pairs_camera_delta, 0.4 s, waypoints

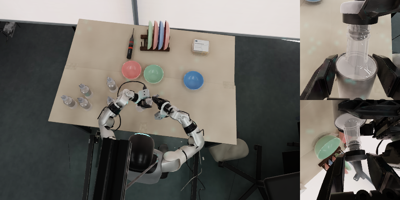R 33 -8 1243, -57 -47 67, -69 -16 -70, 32. L 0 13 1293, 77 26 58, 6 88 -48, 53. Camera 1367, 0 -29 -96

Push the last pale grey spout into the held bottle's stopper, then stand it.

R: position x=-5 y=+4 z=+6 rotation rx=-0.2 ry=-0.1 rz=-0.2 grip=-11 | L: position x=+0 y=+0 z=+0 grip=-10
